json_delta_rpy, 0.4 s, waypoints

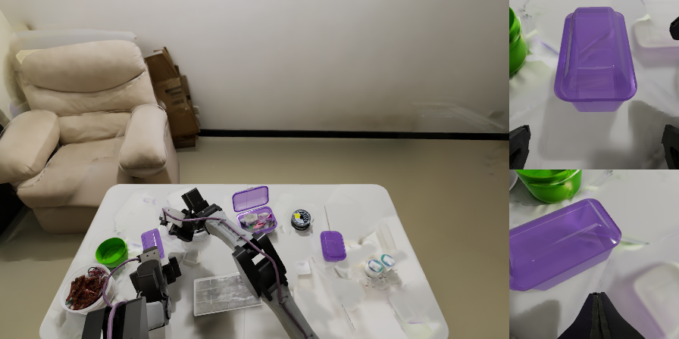R 418 277 72, 3 77 -63, 100 -5 -2, 0. L 308 310 53, 76 35 -54, 42 -91 0, 89. Camera -55 -18 911, 68 0 -73, 0 -100 0

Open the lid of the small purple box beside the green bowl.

{"right": {"position": {"x": -4.1, "y": 3.7, "z": -11.4}, "rotation": {"roll": -3.0, "pitch": -1.9, "yaw": 0.5}}, "left": {"position": {"x": 8.0, "y": 3.9, "z": -9.8}, "rotation": {"roll": 1.0, "pitch": -2.5, "yaw": 0.0}, "grip": 0.99}}
